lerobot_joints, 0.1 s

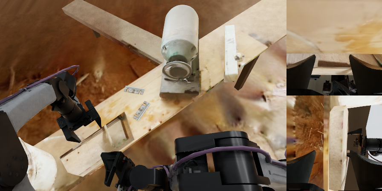R joints 75 132 49 69 9 -75, 191 171 19, 40 88 -25, 30 13 95, 86. L joints -10 119 82 -58 3 -31, 317 227 23, -10 -4 -99, 37 -93 -1, 85. Camera 14 -8 670, 52 1 -85, -24 -96 -15
{"right_j1.pos": 75.3, "right_j2.pos": 132.4, "right_j3.pos": 49.4, "right_j4.pos": 68.6, "right_j5.pos": 9.5, "right_j6.pos": -74.9, "right_grip.pos": 99, "left_j1.pos": -10.1, "left_j2.pos": 119.1, "left_j3.pos": 82.0, "left_j4.pos": -58.5, "left_j5.pos": 2.8, "left_j6.pos": -31.4, "left_grip.pos": 97}

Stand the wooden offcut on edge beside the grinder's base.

{"right_j1.pos": 75.4, "right_j2.pos": 132.3, "right_j3.pos": 49.1, "right_j4.pos": 68.9, "right_j5.pos": 9.1, "right_j6.pos": -75.0, "right_grip.pos": 100, "left_j1.pos": -13.4, "left_j2.pos": 114.0, "left_j3.pos": 76.2, "left_j4.pos": -57.0, "left_j5.pos": 3.0, "left_j6.pos": -33.4, "left_grip.pos": 98}
